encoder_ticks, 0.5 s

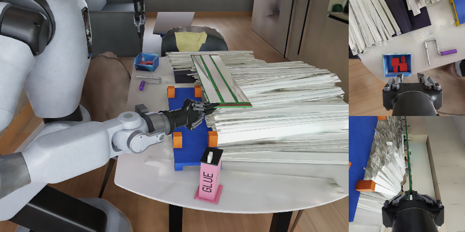R joints 104 -46 -167 122 -54 -2 -3, 488 -113 186, 86 51 0, 1 -2 100, 6. L joints 73 48 24 -84 -88 15 52, 244 680 199, 4 -1 -100, -28 -96 0, 43. Camera 300 -928 604, 7 87 -48, 100 -7 1
3237,1522,154,3433,1438,2025,2015,6,2875,2598,2324,1098,1046,2214,2639,43

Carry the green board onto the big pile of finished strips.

3392,1288,154,3317,1318,2124,1876,0,2875,2598,2324,1098,1046,2214,2639,42
